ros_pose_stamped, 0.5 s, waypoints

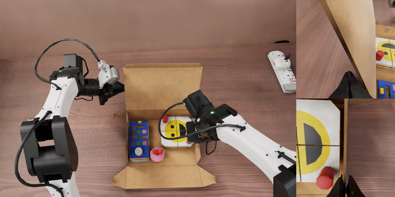R 305 -119 90, 21 -2 -98, -2 -100 1, 3. L 458 125 174, 16 -90 -40, -98 -19 3, 0. Camera 10 55 898, 49 -1 -87, -4 -100 -1
right_pose: {position: {x: 0.3053, y: -0.1191, z: 0.0899}, orientation: {x: 0.994, y: -0.009, z: 0.104, w: 0.007}}
right_gripper: {position: 0.0027}
left_pose: {position: {x: 0.4581, y: 0.1249, z: 0.1740}, orientation: {x: 0.652, y: -0.526, z: 0.413, w: 0.357}}
left_gripper: {position: 0.0000}

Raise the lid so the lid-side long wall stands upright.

right_pose: {position: {x: 0.3052, y: -0.1182, z: 0.0899}, orientation: {x: 0.994, y: -0.004, z: 0.104, w: 0.006}}
right_gripper: {position: 0.0000}
left_pose: {position: {x: 0.4538, y: 0.1758, z: 0.1831}, orientation: {x: 0.689, y: -0.480, z: 0.400, w: 0.367}}
